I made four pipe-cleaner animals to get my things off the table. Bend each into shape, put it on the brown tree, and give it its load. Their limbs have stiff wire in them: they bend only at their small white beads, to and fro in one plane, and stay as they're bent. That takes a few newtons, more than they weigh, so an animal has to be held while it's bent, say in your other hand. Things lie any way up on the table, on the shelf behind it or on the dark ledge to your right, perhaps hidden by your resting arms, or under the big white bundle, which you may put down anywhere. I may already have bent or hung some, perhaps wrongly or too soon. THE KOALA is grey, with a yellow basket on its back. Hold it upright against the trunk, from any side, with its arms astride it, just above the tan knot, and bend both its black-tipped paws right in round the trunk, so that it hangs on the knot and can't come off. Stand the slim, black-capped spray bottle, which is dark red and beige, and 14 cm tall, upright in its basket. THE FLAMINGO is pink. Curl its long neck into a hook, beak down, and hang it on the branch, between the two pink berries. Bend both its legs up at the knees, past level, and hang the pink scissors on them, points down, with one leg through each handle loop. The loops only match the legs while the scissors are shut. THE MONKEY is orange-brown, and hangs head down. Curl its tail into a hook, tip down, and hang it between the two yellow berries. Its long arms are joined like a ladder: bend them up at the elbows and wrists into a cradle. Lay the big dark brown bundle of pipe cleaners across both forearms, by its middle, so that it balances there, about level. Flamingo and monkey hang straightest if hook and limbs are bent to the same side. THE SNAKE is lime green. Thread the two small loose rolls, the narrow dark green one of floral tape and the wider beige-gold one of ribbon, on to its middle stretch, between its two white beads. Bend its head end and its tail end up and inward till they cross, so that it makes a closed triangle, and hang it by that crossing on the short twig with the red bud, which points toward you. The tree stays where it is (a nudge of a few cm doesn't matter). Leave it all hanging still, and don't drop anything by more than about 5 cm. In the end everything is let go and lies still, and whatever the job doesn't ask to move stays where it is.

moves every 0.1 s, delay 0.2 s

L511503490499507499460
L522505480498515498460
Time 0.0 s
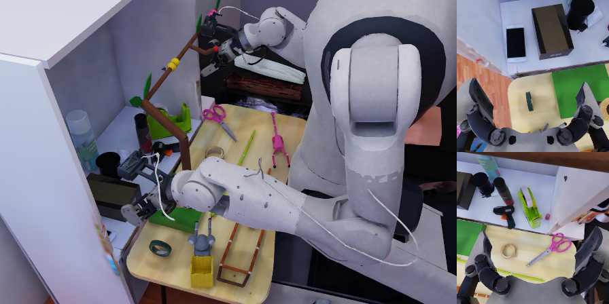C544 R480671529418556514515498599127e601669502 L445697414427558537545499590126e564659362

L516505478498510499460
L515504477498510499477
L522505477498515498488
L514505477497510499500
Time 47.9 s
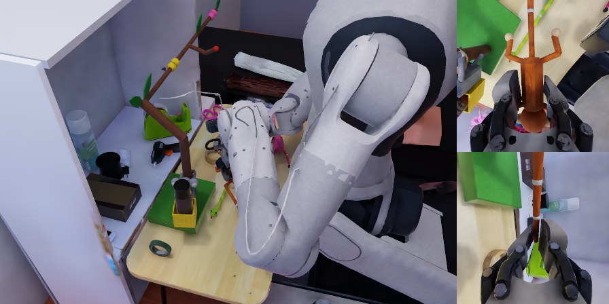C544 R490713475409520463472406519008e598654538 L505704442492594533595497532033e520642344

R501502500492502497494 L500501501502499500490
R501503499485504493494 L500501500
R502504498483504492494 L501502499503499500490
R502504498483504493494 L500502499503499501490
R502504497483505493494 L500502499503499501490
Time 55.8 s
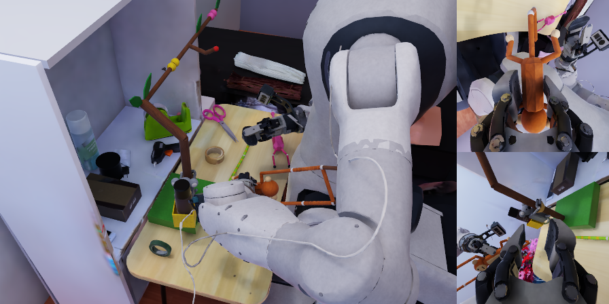C544 R510691468405507470490586551030e633651520 L517687415523560577478427564033e539609311

R502487502505501505500 L497492500503486487490
R502486502505500505500 L497492502504486487490
R502485503505500505500 L496493504503486488490
R502485503506501506500e506496498 L495494505502485488490
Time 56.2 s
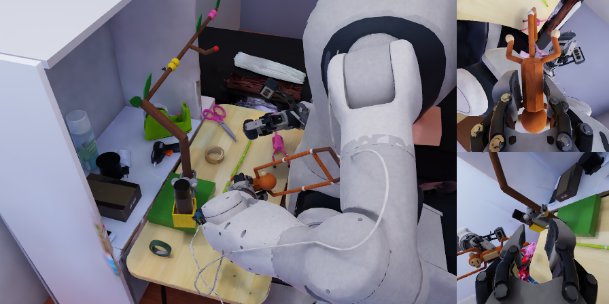C544 R511685468404502471484581557030e635650521 L515683415518551584451431553033e540605310

R503485502506501506500e506497497 L496493507502485488490
R503484502505502506500 L496494509502485489490
R502483503506502506500 L494495512501484489490
R502483503506501506500 L494495514500484489490
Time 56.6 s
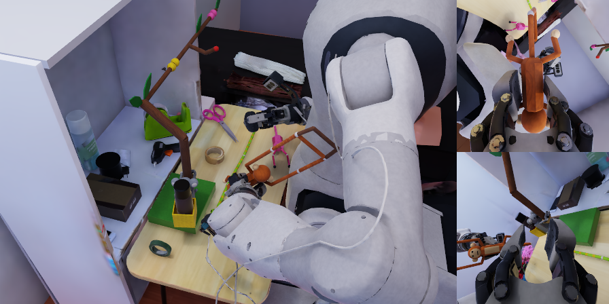C544 R512679469404496472478574563030e636649521 L512681416507547588430440537033e541604309

R503482503506501507500 L493496516499484490490
R503482502507502507500 L492498518499484490490e518521502
R503482502507502507500 L491499521498484490490e520529505
R503481503507502507500 L489500522497484490490
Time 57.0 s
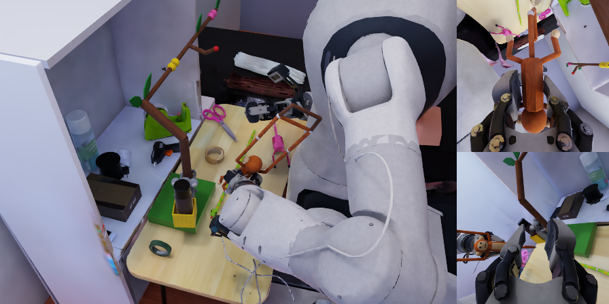C544 R513672470404489474473566570030e637647522 L508682421493550587414452520033e544607309

R503480503508502507500 L489502525496485491490
R503479502507503507500 L489505527494486491490
R503478503507503507500 L489508530493487490490
R503479503508503508500 L488510531492488491490
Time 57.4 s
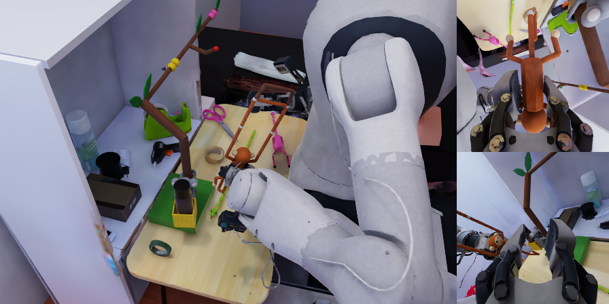C544 R514663471405482475469554578030e638646523 L503685428481559578406467502033e551620314

R503480503507503508500 L490513530491490492490
R502483502506503506500 L491513526492492493490
R502486502505502504500 L493511522494494494490
R502489502504502503500 L495510517495496495490
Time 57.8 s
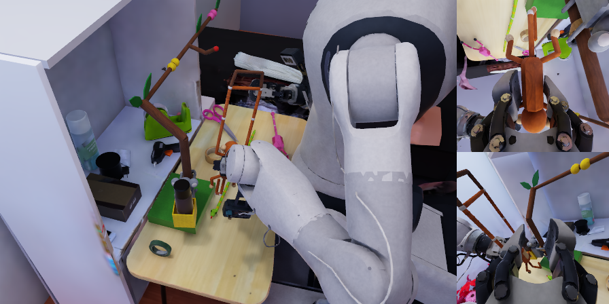C544 R515655472406474477468542585030e639644523 L498692437477573564403479490033e551638326

R502492501503502503500e504499496 L496509514496498496490
R501494501502501503500e503500495 L497508512497498498490
R500495501 L498506510497499498490
R500496501501501501500 L499505508498499498490
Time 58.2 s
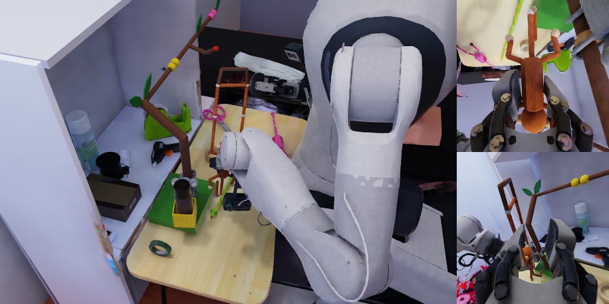C544 R516651472407470478468536588030e640644523 L496697442479580556402484486033e548647335

R501496500502501501500 L498503507498499499490
R501497501 L499504507498499498490
R501497501501500501500 L499503508499499498490
R500497501502501502500 L498504507498499499490
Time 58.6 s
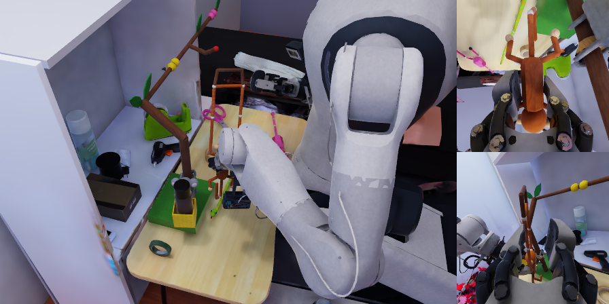C544 R516649472407469479468534589030e641644522 L495700444480583552402486485033e547650340

R500498500 L499502505
L500499505
L500498503
L500498503
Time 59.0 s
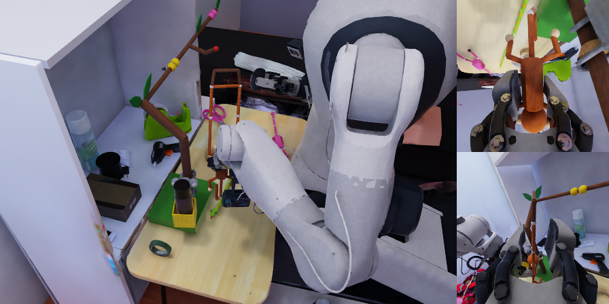C544 R516648473408467479469532589030e641643522 L495702445481585550402487484033e546651343

L500498503
L500498503
L500499502
L500499501
hold
R487493497499498499500
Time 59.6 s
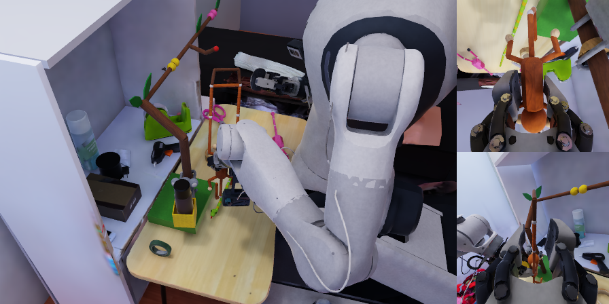C544 R516648473408467479469532589030e640644522 L495702445480584550402487484033e546651343

R475486493499496499500
R481485496499497502500
R483488496
R478491494
R485493497500500500471
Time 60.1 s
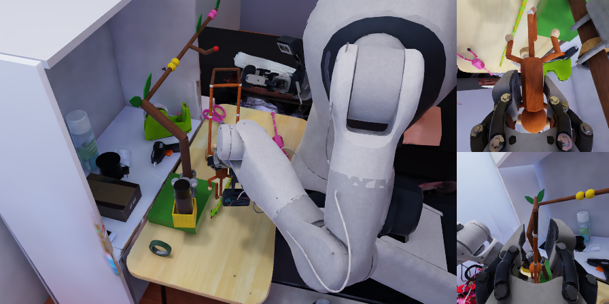C544 R509644471408468476466533588030e637648521 L495702445480584550402487484033e546651343

R495497500500500500471
R500500500500500500482
R500500499500500500493
R500500499500500500493
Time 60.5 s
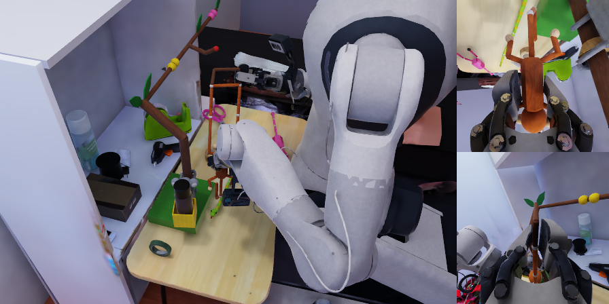C544 R505642470408468476466533588008e634652519 L495702445481584550402487484033e546651343

R500500500500500500493
R498502504492498497493 L500500501
R497503508484497495493 L500500502501500500490
R496505511483497494493
R495507512483497493493 L500501501502500500490
R495508511483497493493 L500501501
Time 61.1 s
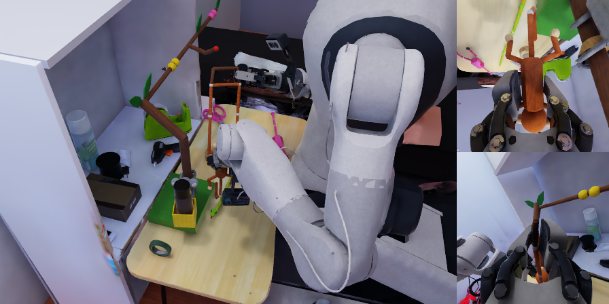C544 R504643471408468478464547581008e634652519 L495701446480584551402487484033e546651343

R496509510483497494493 L500501500501501500490
R496510509482497494493 L500501500
R496510508482497493493 L499501501502500501490
R497509507483497493493 L499500502
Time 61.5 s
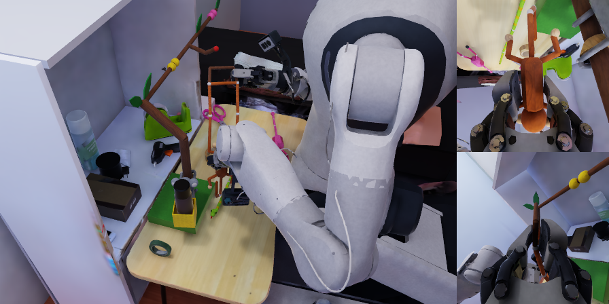C544 R502645476406471482466569564008e634652518 L495701447481583552402487484033e546651343

R497510506483496494493
R497510505482496494493e502501494 L499501501501500501490
R497510505482496494493e502501494
R498511505482496494493 L500501501502500500490
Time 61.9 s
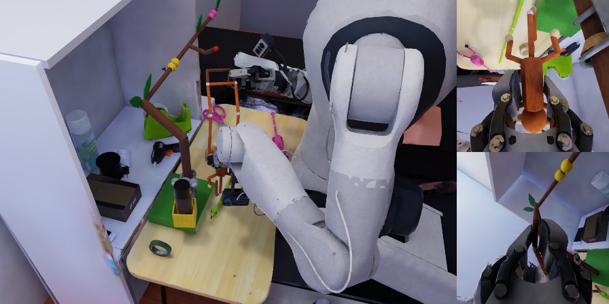C544 R500649480404475484471586542009e634652517 L495701447480582554402486484033e546651343

R498511504483496494493 L500501501
R497511503483496494493 L499502501501500501490
R497510502483496494493 L498501501
R498511501483496494492 L499502500502500500490
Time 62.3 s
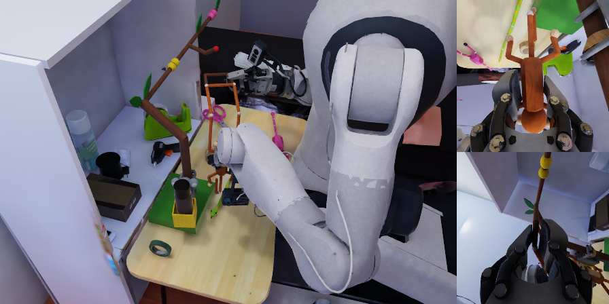C544 R499654482403480486478596516009e634653516 L495701448480581555402486485033e547651342

R498510501482496494492 L500502501
R498511500482496494492 L499502500
R498510500483496495492 L498502500501500501490
R498510500483496495492 L498502500
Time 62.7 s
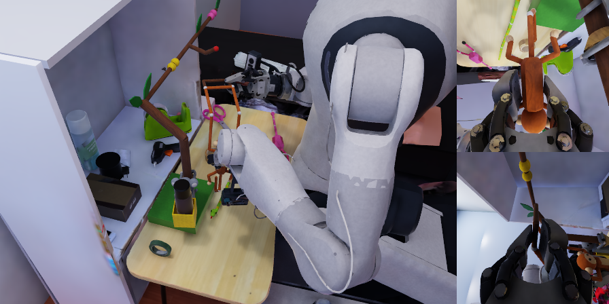C544 R497659484402486486487599489010e633653517 L495701449480580557402486485033e547651342

R499510499483496494492 L499502499
R499510498482496494492e501502495 L499503499501499500490
R499510498482496495492e501502494 L499503499
R499511498482496494491 L499502499501500501490
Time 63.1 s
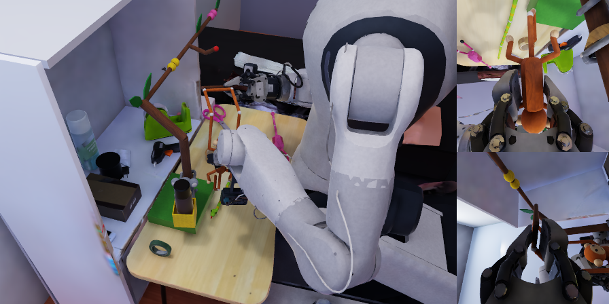C544 R497663484402490484497593463010e633653517 L494701450479578558402485485033e547651342

R499511498482496494491 L498501500
R499510498483496494491 L498501501
R499510498483497494491 L499501501502500500490
R499509497482497495491 L498500502
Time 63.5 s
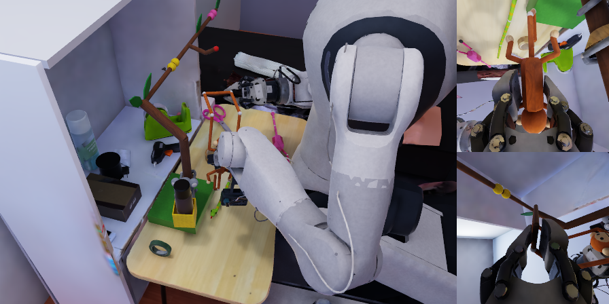C544 R496668483402494480507580440010e633654516 L494701450479578559402485485033e547651342

R499510497482497495491 L498500501
R499509496482496494491 L498500501501500501490
R499509496482496494491 L498499502502500501490
R500509496483497494491e501503489 L499499502
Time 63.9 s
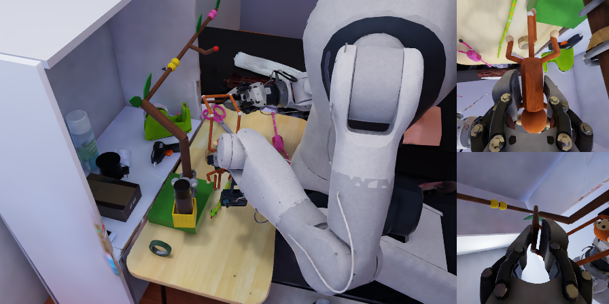C544 R496672481403497477517560422010e632655514 L494701450479577560402485485033e547651341

R500509495483497494491e501504488 L499499502502500501490
R501505497489498497492 L499499501
R501505497491498497492 L500500501
R500506497489498496492
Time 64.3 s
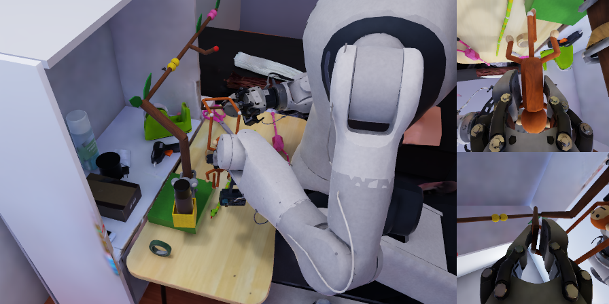C544 R496676479404499473525539411010e632656512 L494701451478575562402484485033e547651341

R500506497489498496492
R500505497489498497492 L499500502502500501490
R501505496488498497492 L499500502
R501505496488498496492 L500500501
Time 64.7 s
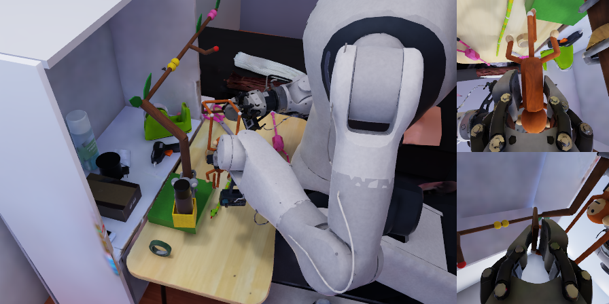C544 R496678478405500470529523407010e632657511 L494701451478575563403484485033e547651341

R500503498493499497492
hold
hold
hold
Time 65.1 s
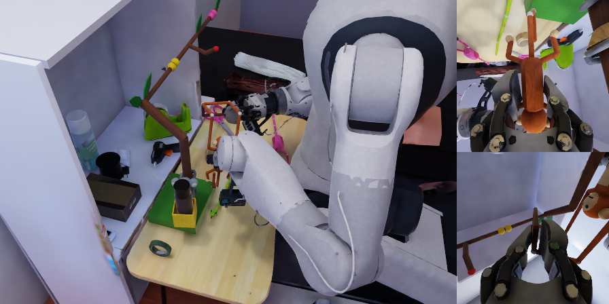C544 R496679476405500468532511406009e631657510 L494701451478574563403484485033e548651341

hold
L500499501501500500516
L500500501501500500516
L500500500501500500514
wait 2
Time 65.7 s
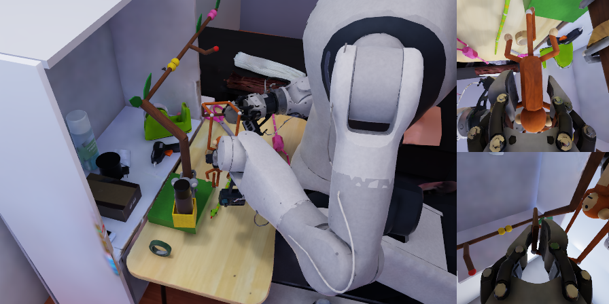C544 R496680476405500468532510406009e631657509 L493701452477573564403483484046e548650341

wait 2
L503491492
L506482484
L507476480
L507476480
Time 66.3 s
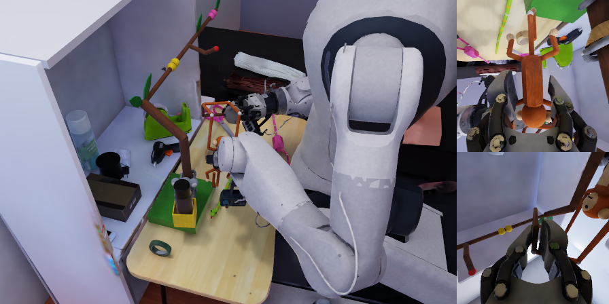C544 R496680476405500468532510406009e631657510 L494699449478574564403484484047e548649339

R502493505507498504493 L504485488
R504486511514497508493 L501495496
R504484515517497509493
R505485514517496509493
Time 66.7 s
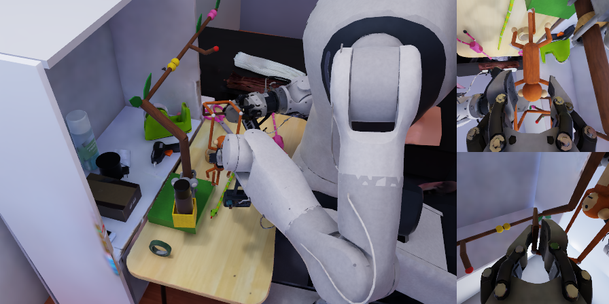C544 R497678477406498466533517407009e632656512 L496692443477573564403483484047e550645332

R505488512518495508493
R504491511518495508493
R504493509517495509493
R504494508517496509493
